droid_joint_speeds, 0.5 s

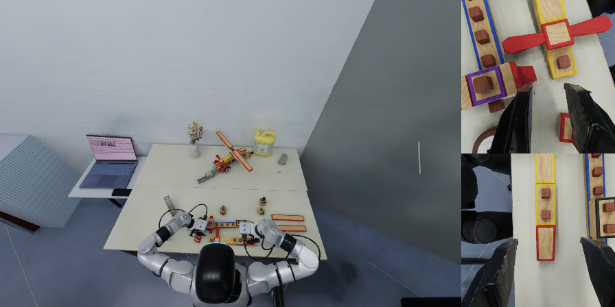R joints -72 -93 51 -43 59 51 52, 190 -115 151, 0 44 -90, 100 -2 -1, 51. L joints -53 74 -58 -11 -31 9 -64, 224 108 68, -14 -59 -79, -97 24 -1, 27. Camera -57 -44 1066, 65 2 -76, 3 -100 -1

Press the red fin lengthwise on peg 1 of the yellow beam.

[0.00, 0.00, 0.00, 0.00, 0.00, 0.00, 0.00, 0.37, 0.05, 0.17, 0.00, 0.03, 0.09, -0.21, -0.12, 0.69]
